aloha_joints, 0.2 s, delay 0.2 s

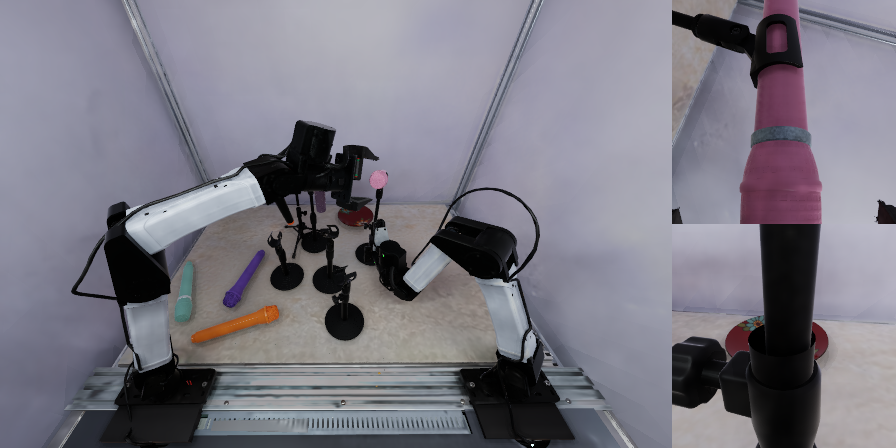R joints 42 125 49 70 35 3, 428 -129 91, 98 14 -11, 14 -99 2, 14. L joints -56 110 117 -25 1 -105, 326 -80 383, 51 -80 -32, 39 -12 91, 91. Camera -167 3 662, 76 0 -65, 0 -100 0
[-0.979, 1.923, 2.040, -0.441, 0.025, -1.827, 0.95, 0.739, 2.184, 0.848, 1.218, 0.611, 0.045, 0.15]

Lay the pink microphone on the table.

[-0.980, 2.016, 2.147, -0.456, 0.027, -1.832, 0.97, 0.739, 2.185, 0.848, 1.220, 0.612, 0.045, 0.00]
